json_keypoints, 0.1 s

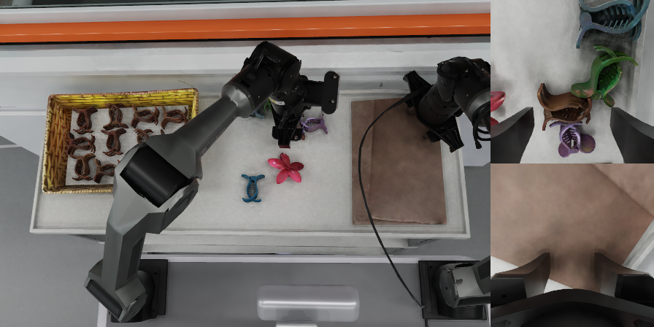R 311 -270 -59, 4 2 -100, 90 44 5, 51. L 325 -21 -38, -2 -14 -99, 99 -15 0, 76. Camera 3 0 846, 25 8 -96, -2 -100 -9
{"right": {"points": [305.6, -271.7, 60.5, 279.2, -285.2, -61.1, 342.6, -254.0, -57.7]}, "left": {"points": [327.4, -4.0, 80.8, 372.0, -28.3, -38.0, 277.4, -14.3, -37.8]}}

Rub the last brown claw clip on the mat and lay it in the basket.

{"right": {"points": [299.3, -273.2, 59.8, 268.7, -288.6, -60.4, 330.8, -256.7, -60.0]}, "left": {"points": [323.4, -7.6, 89.9, 368.0, -36.1, -27.9, 273.4, -22.0, -28.3]}}
